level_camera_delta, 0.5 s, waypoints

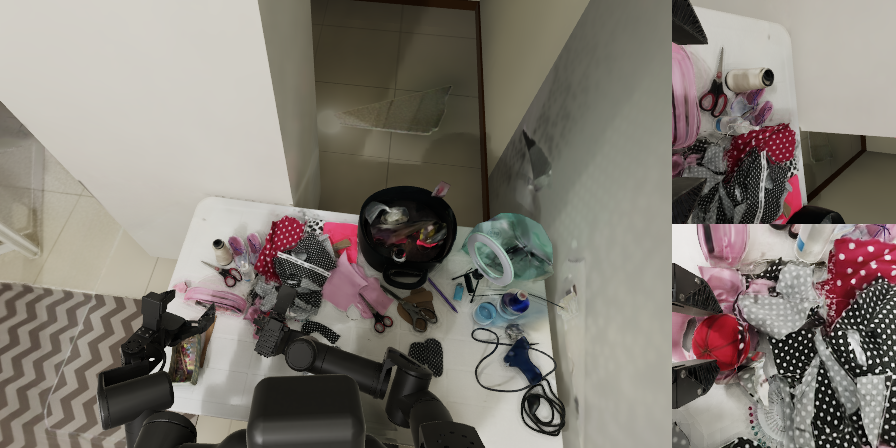R -191 1238 323, -18 91 37, 90 30 -31, 40. L -357 1034 341, 26 57 78, 95 1 -32, 108. Camera 1269, 0 88 47, 100 0 0

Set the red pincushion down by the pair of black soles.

R490444472500500500491
